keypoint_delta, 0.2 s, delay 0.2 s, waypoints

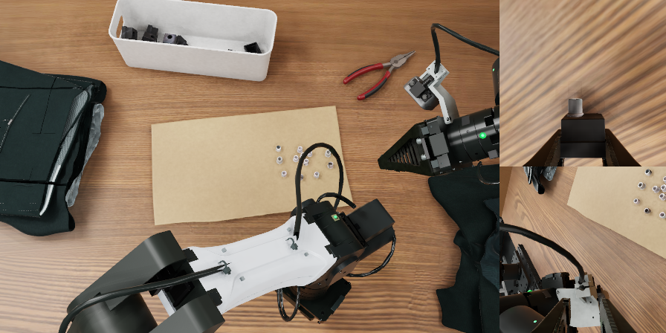R 171 717 337, -81 59 -2, 54 75 39, 22. L 59 884 197, -6 100 -4, 76 2 -64, 26. Camera 910, -2 91 42, 100 2 0

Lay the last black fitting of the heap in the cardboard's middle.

R501500500497497499502504502 L504452513490501522530502490
